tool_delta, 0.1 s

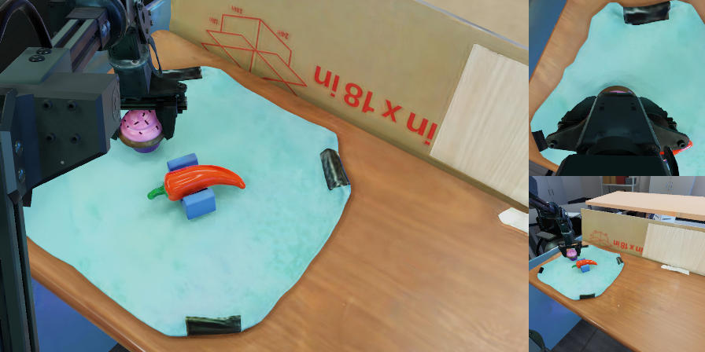R -127 544 470, 0 100 0, 100 0 0, 50. Camera 576, 0 80 59, 100 0 0

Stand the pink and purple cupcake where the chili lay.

R501503488500501501491
